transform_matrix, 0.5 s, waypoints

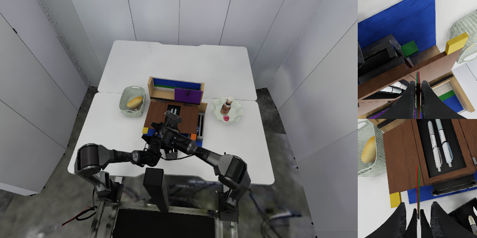R 273 51 263, 60 23 -77, -21 -88 -43, 22. L 269 97 165, 78 11 -62, 20 89 42, 4. Camera -158 -44 1065, 52 3 -85, 9 -100 3
right matrix: 0.774 -0.209 0.598 0.273 -0.415 -0.881 0.229 0.051 0.478 -0.425 -0.768 0.263; gripper: 0.022
left matrix: -0.596 0.199 0.778 0.269 0.447 0.887 0.115 0.097 -0.667 0.416 -0.618 0.165; gripper: 0.004

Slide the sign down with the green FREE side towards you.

right matrix: 0.776 -0.207 0.595 0.305 -0.412 -0.882 0.231 0.064 0.477 -0.424 -0.770 0.221
left matrix: -0.596 0.199 0.778 0.269 0.447 0.887 0.116 0.098 -0.667 0.417 -0.618 0.165; gripper: 0.000
